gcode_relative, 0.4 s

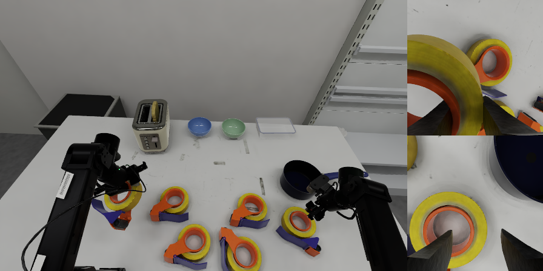R 265 -363 110, 28 13 -95, 55 -84 5, 49. L 256 272 216, 25 -24 -94, 39 -86 32, 26. Camera -65 38 802, 70 2 -72, 4 -100 2

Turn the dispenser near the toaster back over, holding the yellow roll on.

T1 G91 G1 X3.3 Y34.9 Z14.3 A9.0 B-1.6 C3.3 S49.6
T2 G91 G1 X2.1 Y-24.8 Z33.5 A-7.9 B-4.5 C3.1 S0.0
